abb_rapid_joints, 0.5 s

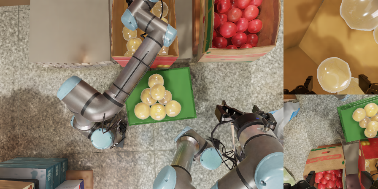R joints 59 -114 48 -49 -77 -28, 261 -226 514, 46 -1 -89, 0 100 -1, 87. L joints 63 -66 63 -80 -70 -167, 670 215 110, 5 36 -93, -65 -70 -31, 87. Camera 212 4 1205, 5 10 -99, 16 -98 -9
T_ROB_R: MoveAbsJ [58.8,-113.9,48.4,-48.6,-76.9,-28.2], vmax, fine, tool0;
T_ROB_R: g_MoveTo 87.5;
T_ROB_L: MoveAbsJ [63.5,-66.0,63.1,-80.4,-69.6,-166.6], vmax, fine, tool0;
T_ROB_L: g_MoveTo 87.2;

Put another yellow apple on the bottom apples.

T_ROB_R: g_MoveTo 87.6;
T_ROB_L: MoveAbsJ [64.1,-66.3,66.5,-83.9,-69.6,-165.8], vmax, fine, tool0;
T_ROB_L: g_MoveTo 87.6;
